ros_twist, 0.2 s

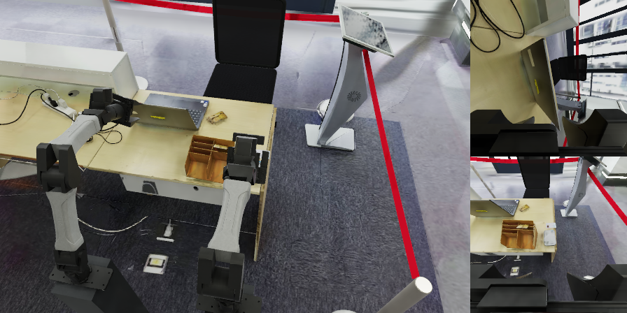R 337 -248 270, 76 0 -65, 0 -100 0, 74. L 603 241 247, 85 -3 -52, 51 -18 84, 61. Camera -300 -329 1087, 65 12 -75, 18 -98 0

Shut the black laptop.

right_twist: {linear: {x: 0.000, y: 0.000, z: 0.000}, angular: {x: 0.00, y: 0.00, z: 0.00}}
right_gripper: {position: 0.074}
left_twist: {linear: {x: 0.041, y: 0.007, z: -0.004}, angular: {x: -0.19, y: -0.01, z: 0.11}}
left_gripper: {position: 0.062}
